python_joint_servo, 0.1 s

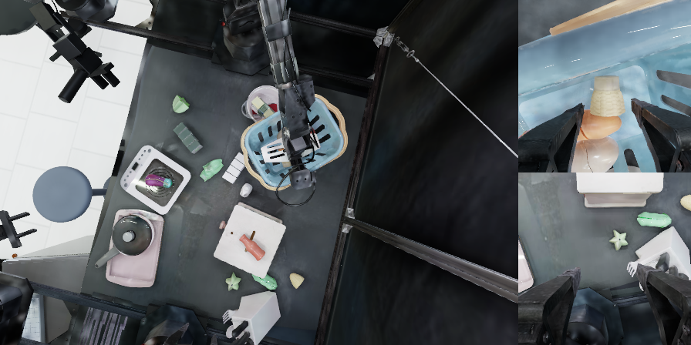R joints -45 -47 39 14 76 -34, 95 -294 233, 7 42 -91, 99 -17 0, 56. L joints 33 11 27 -4 43 7, 203 145 37, 5 -18 -98, -88 -48 4, 48. Camera 145 48 758, -1 4 -100, 97 23 0
right.servo_j([-0.778, -0.818, 0.686, 0.252, 1.331, -0.597])
right.gripper.move(0.056)
left.servo_j([0.579, 0.184, 0.463, -0.069, 0.743, 0.120])
left.gripper.move(0.048)

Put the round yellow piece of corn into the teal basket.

left.servo_j([0.589, 0.112, 0.434, -0.067, 0.819, 0.115])
left.gripper.move(0.049)
